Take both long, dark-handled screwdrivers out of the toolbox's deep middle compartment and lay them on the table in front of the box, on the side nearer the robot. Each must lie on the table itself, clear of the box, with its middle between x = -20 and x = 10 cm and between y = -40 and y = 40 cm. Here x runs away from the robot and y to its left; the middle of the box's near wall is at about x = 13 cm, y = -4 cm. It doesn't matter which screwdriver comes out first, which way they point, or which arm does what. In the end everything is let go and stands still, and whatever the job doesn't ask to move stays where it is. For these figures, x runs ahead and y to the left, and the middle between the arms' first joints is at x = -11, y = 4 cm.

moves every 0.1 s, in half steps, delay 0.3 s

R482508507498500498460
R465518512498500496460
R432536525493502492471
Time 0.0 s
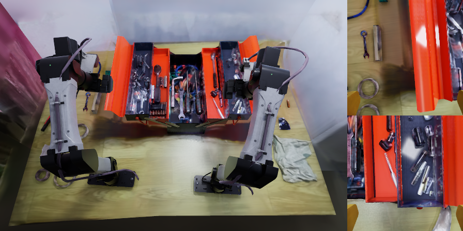C560 R565653360502588548600500496094 L428653367501588548600502494094

R412546534493504488489
R397554541491510485495
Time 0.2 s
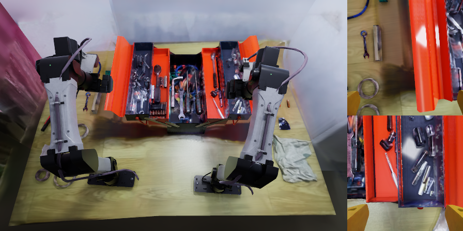C560 R562655361501589546600500498055 L428653367501588548600502494094

R393564547491516483500
R391568551491518481500
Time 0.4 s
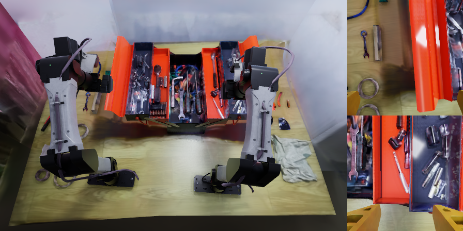C560 R556657362501589545600498502047 L428653367501588548600502494094

R391566551493520480500
R394566555495518480500
